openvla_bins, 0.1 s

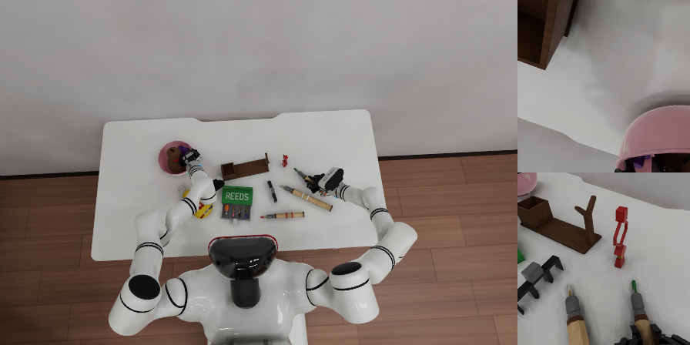R 212 32 1334, -51 -21 84, 66 -71 22, 16. L -297 -81 1308, -38 -46 80, -82 57 -6, 25. Camera 1300, 0 -30 -95

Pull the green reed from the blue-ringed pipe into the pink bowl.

128 128 128 128 128 128 0 128 128 128 128 128 128 103
